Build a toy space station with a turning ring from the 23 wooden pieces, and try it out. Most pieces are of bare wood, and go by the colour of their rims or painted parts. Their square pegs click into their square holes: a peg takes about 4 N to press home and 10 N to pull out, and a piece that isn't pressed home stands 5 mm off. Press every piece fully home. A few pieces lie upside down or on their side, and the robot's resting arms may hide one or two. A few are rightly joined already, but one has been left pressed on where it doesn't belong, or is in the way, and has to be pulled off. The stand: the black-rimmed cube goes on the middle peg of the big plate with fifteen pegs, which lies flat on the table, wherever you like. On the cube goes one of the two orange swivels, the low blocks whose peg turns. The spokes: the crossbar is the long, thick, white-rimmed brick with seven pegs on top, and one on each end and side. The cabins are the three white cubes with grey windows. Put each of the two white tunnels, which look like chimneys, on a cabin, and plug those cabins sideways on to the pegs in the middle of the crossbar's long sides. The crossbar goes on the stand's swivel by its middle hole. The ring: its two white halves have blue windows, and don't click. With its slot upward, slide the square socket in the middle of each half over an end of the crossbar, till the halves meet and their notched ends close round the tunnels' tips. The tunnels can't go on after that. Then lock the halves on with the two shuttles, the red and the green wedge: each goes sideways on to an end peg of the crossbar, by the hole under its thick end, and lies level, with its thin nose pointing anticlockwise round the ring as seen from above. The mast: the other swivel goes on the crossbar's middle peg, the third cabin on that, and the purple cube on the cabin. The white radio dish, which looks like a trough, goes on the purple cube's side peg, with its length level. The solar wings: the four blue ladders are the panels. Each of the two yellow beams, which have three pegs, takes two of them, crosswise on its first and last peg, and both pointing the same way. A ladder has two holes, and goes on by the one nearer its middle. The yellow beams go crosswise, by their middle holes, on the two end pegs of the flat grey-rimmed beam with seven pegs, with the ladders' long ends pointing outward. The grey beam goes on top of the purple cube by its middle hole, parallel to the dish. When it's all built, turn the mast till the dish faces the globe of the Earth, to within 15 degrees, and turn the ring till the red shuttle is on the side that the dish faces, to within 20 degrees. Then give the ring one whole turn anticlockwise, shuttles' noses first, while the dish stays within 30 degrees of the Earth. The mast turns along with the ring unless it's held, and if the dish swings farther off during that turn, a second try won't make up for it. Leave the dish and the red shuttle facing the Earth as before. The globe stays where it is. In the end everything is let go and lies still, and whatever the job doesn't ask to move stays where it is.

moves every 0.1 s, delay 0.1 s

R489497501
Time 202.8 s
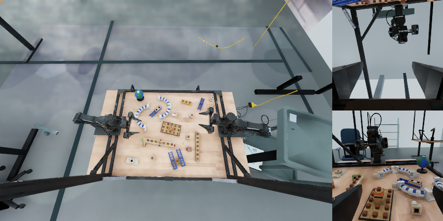C565 R559712331401502513513501599080 L456714318599506488512491599080

R477494503
R473493505499501500500
R474496507498502499500
R480504513494504494494
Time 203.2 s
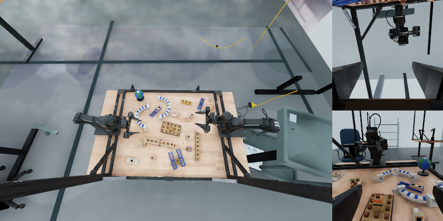C565 R551710332401503513513502599080 L456714318599506488512491599080

R486510518491506490494
R491515523488509488494
R493515523488509488500
R496516523487510488500
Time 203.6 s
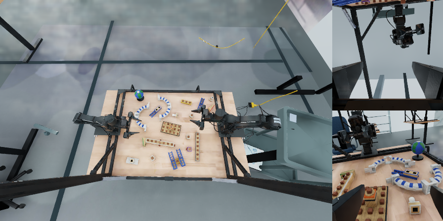C565 R545715340404519521524512596074 L456714318599506488512491599080

R497516523487510488500
R500517523487511489495
R501515523487511489495
R503515522487511489494
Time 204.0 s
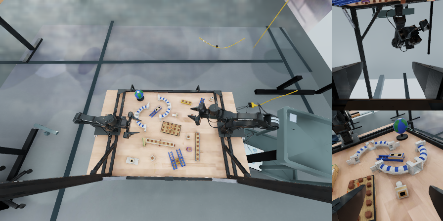C565 R545722349413539529540524588070 L456714318599506488512491599080

R504516522487512490500
R506516521487512490500
R507515520487513490500
R509515520487513491495
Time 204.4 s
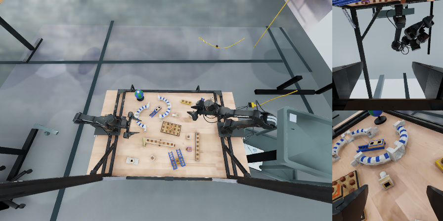C565 R547728358425556534558532575066 L456714318599506488512491599080

R509515519488513491495
R511514518488513491495
R511513517487513491500
R513513517487514492500
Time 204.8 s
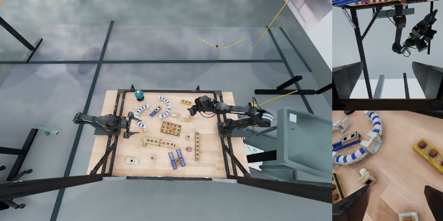C565 R551734365439571535574535557060 L456714318599506488512491599080

R514512516488514492500
R515512515488514492495
R515511514488514492495
R516511513488515492500
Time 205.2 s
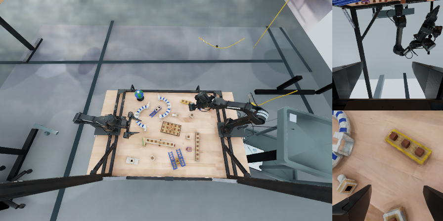C565 R557739371455583532587534534057 L456714318599506488512491599080

R517511512488515492500
R518510511489515492500
R518509510489515492500
R519508510489515492500
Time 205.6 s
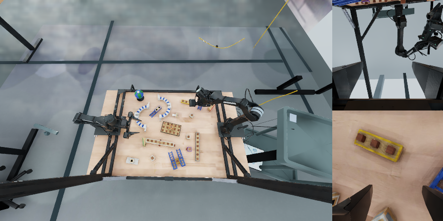C565 R564744375470592526595528510056 L456714318599506488512491599080

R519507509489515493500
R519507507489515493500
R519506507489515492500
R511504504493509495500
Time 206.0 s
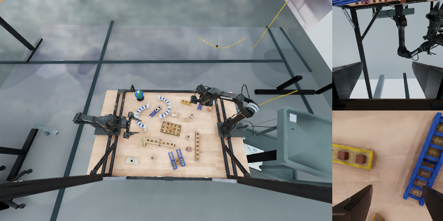C565 R572747379484598516597518486056 L456714318599506488512491599080

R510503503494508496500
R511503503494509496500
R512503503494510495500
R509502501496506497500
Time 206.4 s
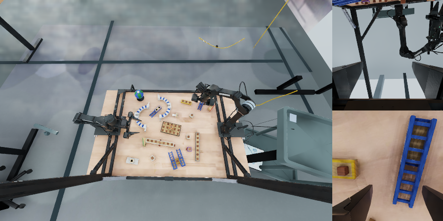C565 R576748380492599508596510472056 L456714318599506488512491599080

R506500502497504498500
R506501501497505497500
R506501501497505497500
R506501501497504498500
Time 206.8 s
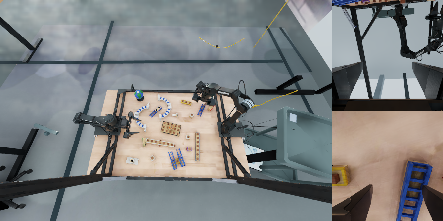C565 R579748380496600504594505465056 L456714318599506488512491599080

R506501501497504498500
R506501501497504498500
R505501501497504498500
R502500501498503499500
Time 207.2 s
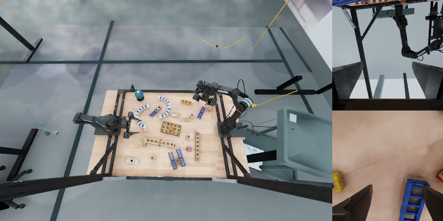C565 R581749380499600500592501460056 L456714318599506488512491599080

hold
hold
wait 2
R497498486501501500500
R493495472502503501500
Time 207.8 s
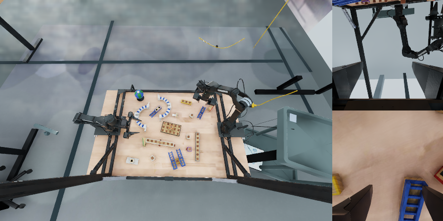C565 R581749380500600499591499458056 L456714318599506488512491599080

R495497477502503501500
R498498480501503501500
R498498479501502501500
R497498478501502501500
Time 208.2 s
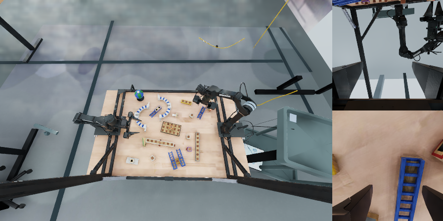C565 R579747371499600501589502455056 L456714318599506488512491599080

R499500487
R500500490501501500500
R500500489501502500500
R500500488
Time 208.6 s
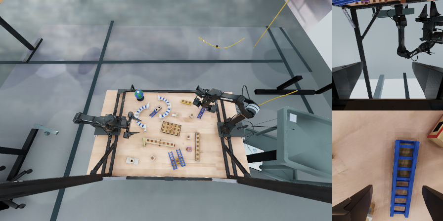C565 R579747365498600502588502453056 L456714318599506488512491599080

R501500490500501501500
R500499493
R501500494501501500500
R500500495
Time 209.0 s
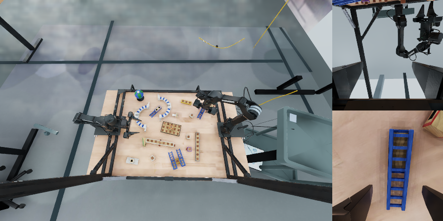C565 R579747361498600503588503452056 L456714318599506488512491599080

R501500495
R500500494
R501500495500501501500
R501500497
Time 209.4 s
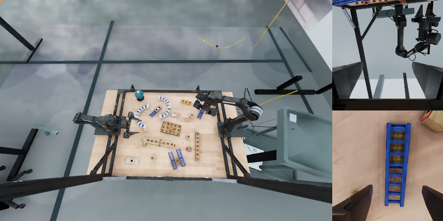C565 R579747359498600504587504451056 L456714318599506488512491599080

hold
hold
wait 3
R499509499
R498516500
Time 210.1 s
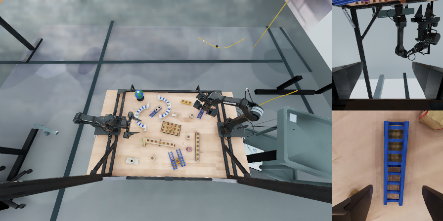C565 R579747359497600504587504451056 L456714318599506488512491599080

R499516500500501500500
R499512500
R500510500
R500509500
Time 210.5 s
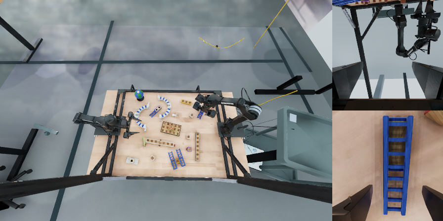C565 R579753358497600504586505450056 L456714318599506488512491599080

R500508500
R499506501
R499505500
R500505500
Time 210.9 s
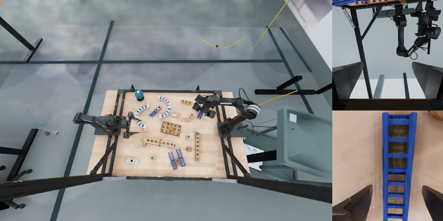C565 R578755359497600504586505450056 L456714318599506488512491599080

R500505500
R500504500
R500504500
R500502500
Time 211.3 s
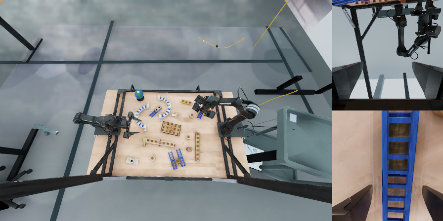C565 R578757358497600504586505450056 L456714318599506488512491599080

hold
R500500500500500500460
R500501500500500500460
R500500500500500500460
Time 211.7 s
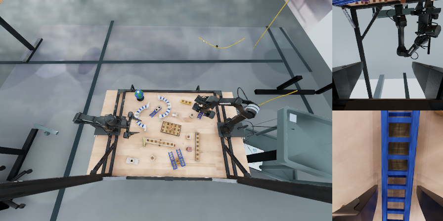C565 R578757358497600504586505450037 L456714318599506488512491599080

R500500499500500500470
R500501500500500500470
R500500500500500500470
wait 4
R500490500
R499480500
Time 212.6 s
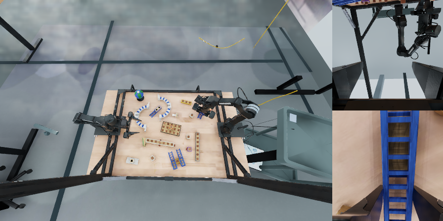C565 R578757359497600504586505450031 L456714318599506488512491599080

R495473504500499500490
R493473508500498500490
R484473518500496500490
R478473524499493499490
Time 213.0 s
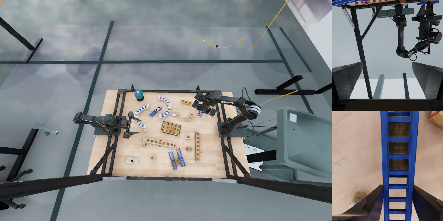C565 R576747361497600504587504451031 L456714318599506488512491599080

R475480528499492499490
R477488528499492499490
R481493523500494500490
R482499524500494500490
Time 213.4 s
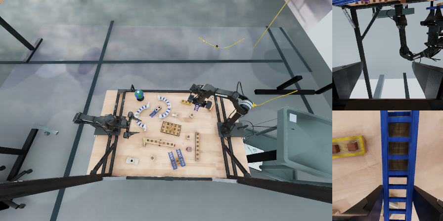C565 R567741372498600502592502461031 L456714318599506488512491599080

R482504525499494499490
R482505523499494499490
R490502513
R494505509500498500490
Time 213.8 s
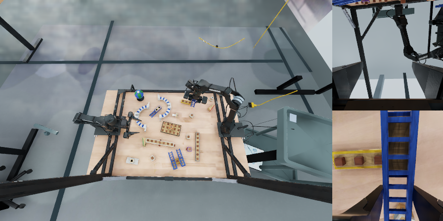C565 R561742380499600501595501468031 L456714318599506488512491599080

R493508510
R494509510500498500490
R494507508
R496505507500498500490
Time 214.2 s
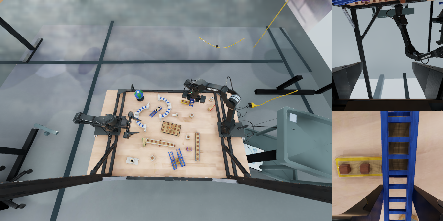C565 R559745384499600500595501470031 L456714318599506488512491599080

R496504505
R497503505
R497502505500499500490
R497502504
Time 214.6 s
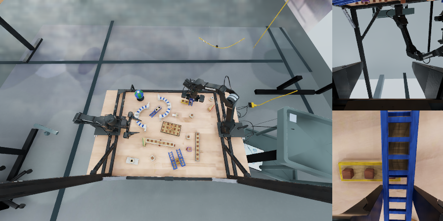C565 R557747386499600500596501471031 L456714318599506488512491599080

R497503503
R498503503500499500490
R499501502
hold
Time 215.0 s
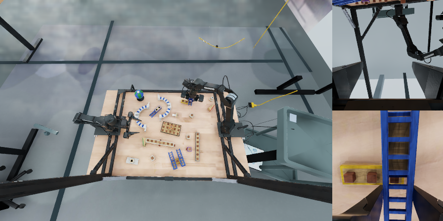C565 R557748387499600500596501473031 L456714318599506488512491599080

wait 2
R500502501500501500490
R500503501501502500490
R500504500501503500490
R501505500
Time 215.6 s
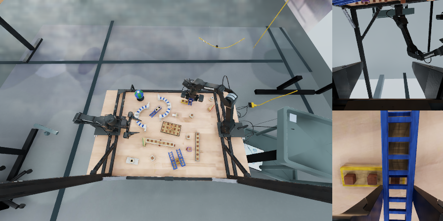C565 R557749387499600501596501472031 L456714318599506488512491599080

R500505501
R500504500
R500504500
R500505500
